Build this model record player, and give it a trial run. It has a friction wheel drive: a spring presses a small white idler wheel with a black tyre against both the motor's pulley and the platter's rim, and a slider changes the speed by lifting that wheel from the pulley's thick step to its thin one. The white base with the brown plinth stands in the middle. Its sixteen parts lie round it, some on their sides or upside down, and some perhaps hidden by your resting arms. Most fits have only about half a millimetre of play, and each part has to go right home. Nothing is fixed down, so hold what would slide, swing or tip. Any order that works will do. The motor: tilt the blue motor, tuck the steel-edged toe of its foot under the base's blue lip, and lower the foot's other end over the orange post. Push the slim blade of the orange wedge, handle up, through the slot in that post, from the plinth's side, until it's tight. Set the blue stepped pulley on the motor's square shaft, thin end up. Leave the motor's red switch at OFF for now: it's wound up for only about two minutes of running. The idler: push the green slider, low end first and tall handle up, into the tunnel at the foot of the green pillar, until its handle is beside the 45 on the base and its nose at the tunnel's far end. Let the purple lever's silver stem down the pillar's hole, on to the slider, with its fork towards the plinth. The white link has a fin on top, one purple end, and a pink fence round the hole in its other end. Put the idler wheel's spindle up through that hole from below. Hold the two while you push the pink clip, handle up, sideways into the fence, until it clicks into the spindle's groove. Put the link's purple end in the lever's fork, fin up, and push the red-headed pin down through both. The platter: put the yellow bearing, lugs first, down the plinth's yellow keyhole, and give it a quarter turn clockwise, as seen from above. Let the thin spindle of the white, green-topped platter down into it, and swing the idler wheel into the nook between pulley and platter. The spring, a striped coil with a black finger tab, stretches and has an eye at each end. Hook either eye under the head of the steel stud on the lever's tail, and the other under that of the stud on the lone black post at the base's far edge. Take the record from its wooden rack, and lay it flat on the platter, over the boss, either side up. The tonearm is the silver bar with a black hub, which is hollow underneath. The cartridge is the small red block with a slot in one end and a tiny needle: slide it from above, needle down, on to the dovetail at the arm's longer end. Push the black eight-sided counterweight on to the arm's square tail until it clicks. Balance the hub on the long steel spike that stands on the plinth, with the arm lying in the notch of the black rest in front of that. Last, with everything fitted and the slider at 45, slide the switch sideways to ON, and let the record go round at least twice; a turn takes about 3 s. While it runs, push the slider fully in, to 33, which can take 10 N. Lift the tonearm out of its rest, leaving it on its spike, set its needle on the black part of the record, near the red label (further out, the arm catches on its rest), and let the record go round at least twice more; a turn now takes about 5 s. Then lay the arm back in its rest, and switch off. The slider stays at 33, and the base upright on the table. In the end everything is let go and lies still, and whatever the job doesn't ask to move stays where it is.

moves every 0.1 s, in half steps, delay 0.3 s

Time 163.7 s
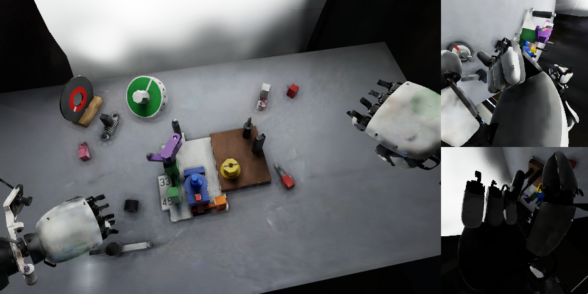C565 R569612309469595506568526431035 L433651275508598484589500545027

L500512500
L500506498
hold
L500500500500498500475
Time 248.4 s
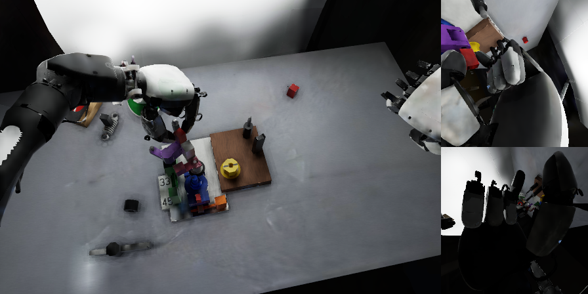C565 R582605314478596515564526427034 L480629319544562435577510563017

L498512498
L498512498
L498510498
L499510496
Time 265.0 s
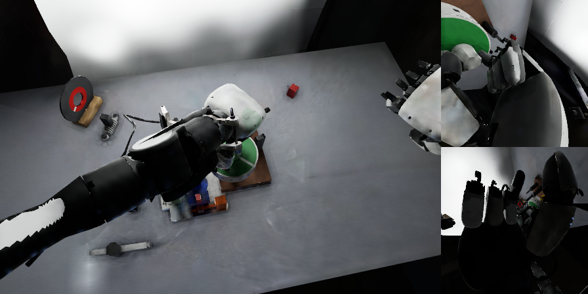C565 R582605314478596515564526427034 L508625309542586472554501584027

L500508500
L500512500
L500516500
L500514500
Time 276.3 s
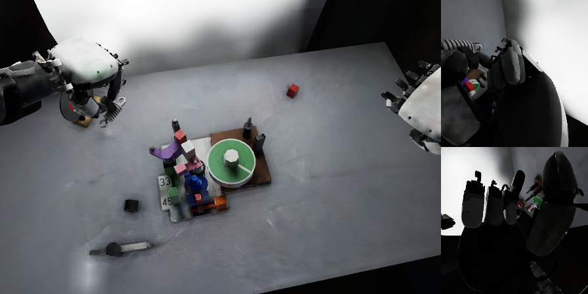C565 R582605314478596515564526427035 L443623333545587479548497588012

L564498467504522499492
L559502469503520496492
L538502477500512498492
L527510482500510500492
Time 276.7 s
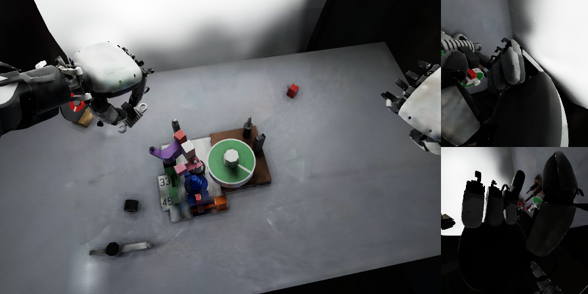C565 R582605314478596515564526427035 L457620327543587474561494579012

L522514487500510500492
L522518487500508498492
L520516489500508500492
L518514489500508500492
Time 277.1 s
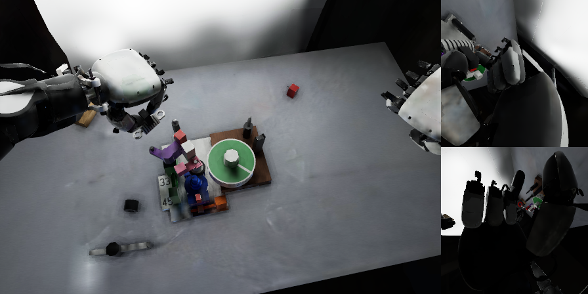C565 R582605314478596515564526427035 L465621324541586471568492573012

L518510491500506500492
L516510490498506498492
L515510492
L513510494500504500492
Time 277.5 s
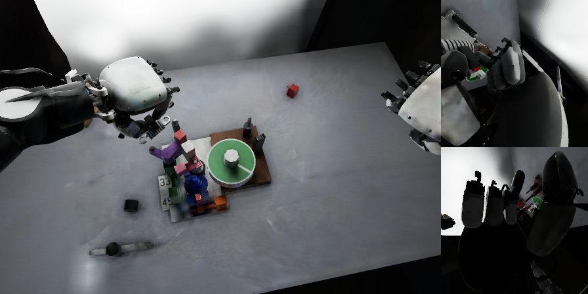C565 R582605314478596515564526427035 L467623322540587470571491570012

L511508496
L507504497
L504500499
hold
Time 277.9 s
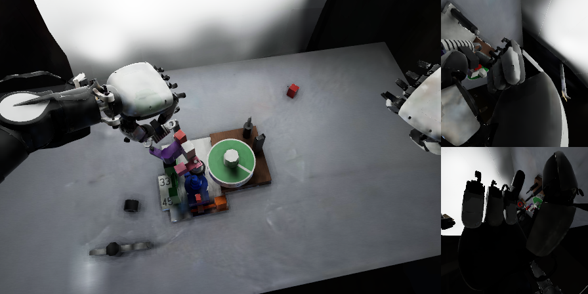C565 R582605314478596515564526427035 L470625321539586469573491567012

hold
L502506500
L500512500
L498516500
L498512500
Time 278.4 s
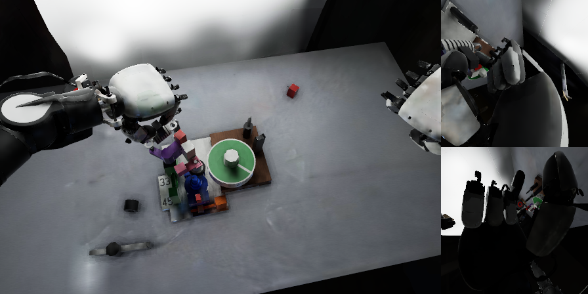C565 R582605314478596515564526427035 L470625321539586469574491567012

L498506502
hold
hold
hold
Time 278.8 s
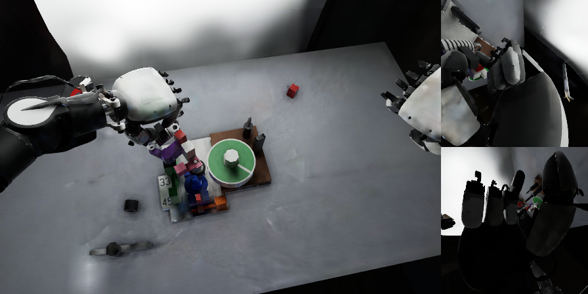C565 R582605314478596515564526427035 L471627320539586468574491567012

hold
L496500499
L494500501
L494500501
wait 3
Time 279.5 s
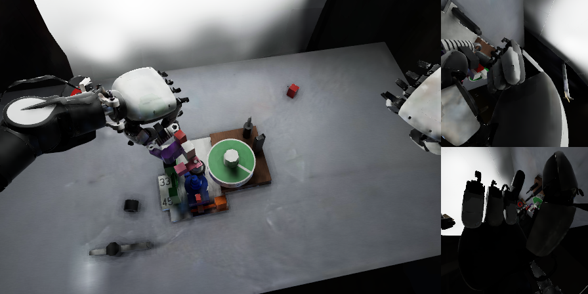C565 R582605314478596515564526427035 L471628321539586468574491567012

hold
L502504498
L507506497
L504508499
L500508500
L500508500
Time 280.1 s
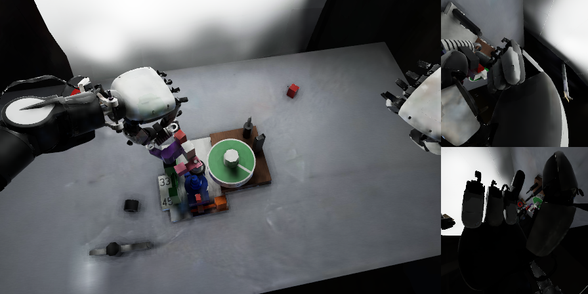C565 R582605314478596515564526427035 L470628321539586468574491567012

L500508500
L500510500
L500512500
L500514500
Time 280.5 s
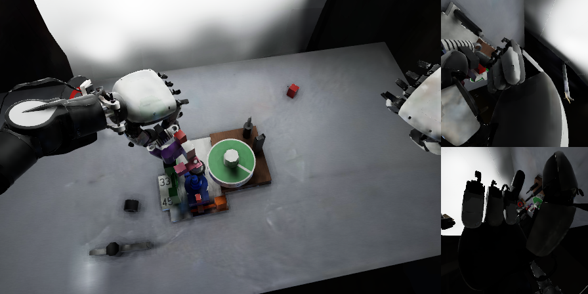C565 R582605314478596515564526427035 L471629321540586468574491567012

L498514500
L500508500
L500504500
L500504498
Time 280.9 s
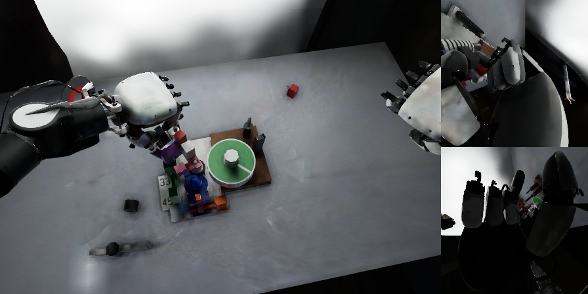C565 R582605314478596515564526427035 L471631321539586469574491567012

L500504498
L500504498
L500504498
L500504498
hold
hold
hold
L500500500
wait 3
L500496500507498495492
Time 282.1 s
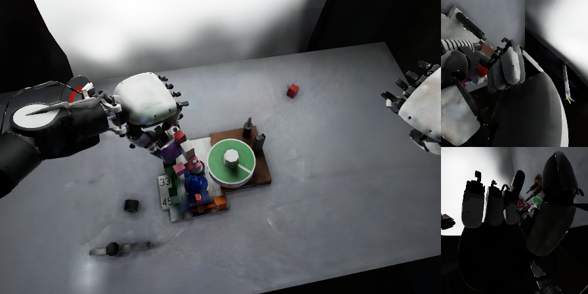C565 R582605314478596515564526427035 L470631321540586469574490567012

L502492500512496490492
L496494499510492489492
L494494499507488491492
L495494505503484494492
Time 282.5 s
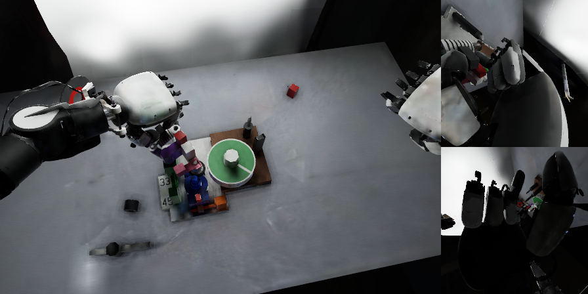C565 R582605314478596515564526427035 L471631322542586472573486567012

L498494510500480498492
L502494512500480500492
L504496513500480502492
L504496513500480500492
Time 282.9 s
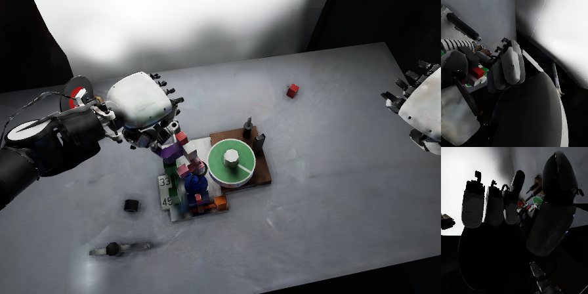C565 R582605314478596515564526427035 L470630322548585479568480571012

L504496515498480500492
L505496509498488500492
L505496505
L504494503
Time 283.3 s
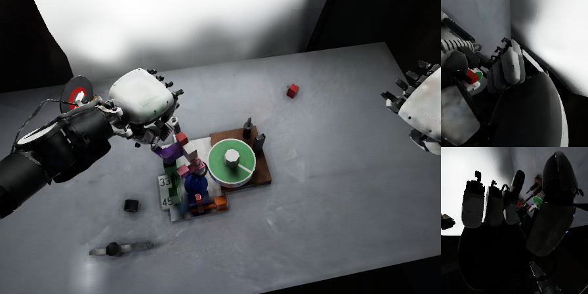C565 R582605314478596515564526427035 L470630324550585485557480580012

L504494503
L504494503
L504494503
L504494503
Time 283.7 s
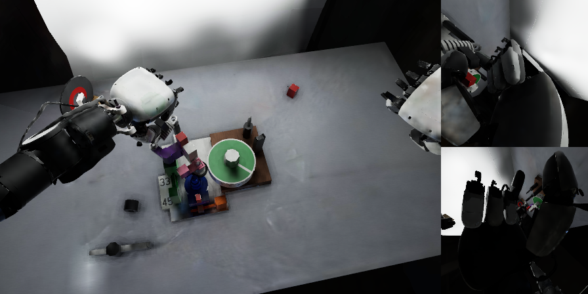C565 R582605314478596515564526427035 L470630325551585487553481583012

L502496500
hold
L504498501
L504496501
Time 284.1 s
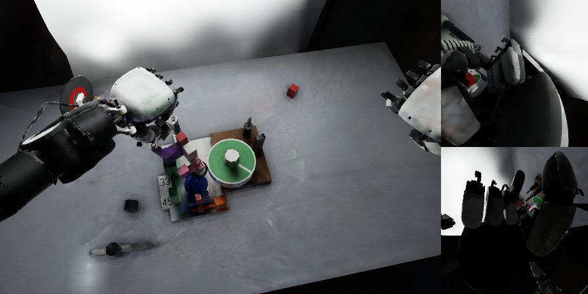C565 R582605314478596515564526427035 L470630325550585487553481583012

L502496500
L502496500
hold
L502496500
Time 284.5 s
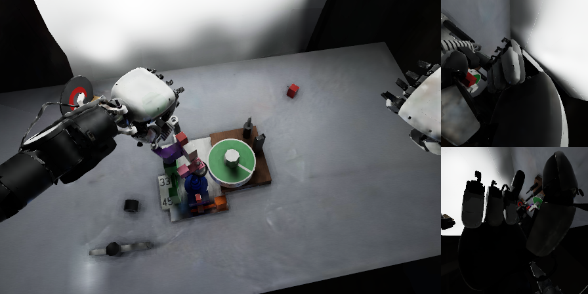C565 R582605314478596515564526427035 L471630325550585487553482583012

L502496500
L502496502
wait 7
L500500502495500503492
L499502504489500508492
L503502509489500508492
L504502511491498507492
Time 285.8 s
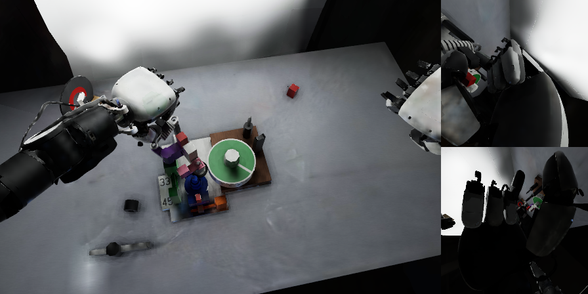C565 R582605314478596515564526427035 L471630325549586486553483583012

L505504509493498507492
L505506509493500507492
L505506507495500505492
L503506507
